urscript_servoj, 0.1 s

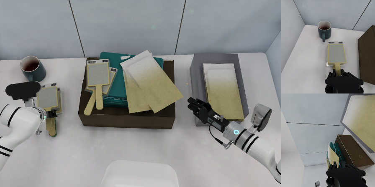R joints -4 82 -118 -86 -22 -33 150, 395 -185 207, 71 66 -24, -18 -16 -97, 27. L joints -20 -97 102 91 154 77 -215, 418 317 78, 42 8 -91, 18 -98 0, 24. Camera -1 -3 1030, 47 -2 -88, -2 -100 1
servoj([-0.0780, 1.4248, -2.0564, -1.4966, -0.3819, -0.5705, 2.6150]) # right
rq_move(145) # right
servoj([-0.3500, -1.6920, 1.7836, 1.5841, 2.6826, 1.3450, -3.7524]) # left
rq_move(158) # left

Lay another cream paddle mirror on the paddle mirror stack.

servoj([-0.0795, 1.4261, -2.0581, -1.4934, -0.3826, -0.5711, 2.6130]) # right
servoj([-0.3308, -1.7135, 1.7799, 1.5603, 2.6992, 1.3092, -3.7331]) # left
rq_move(212) # left
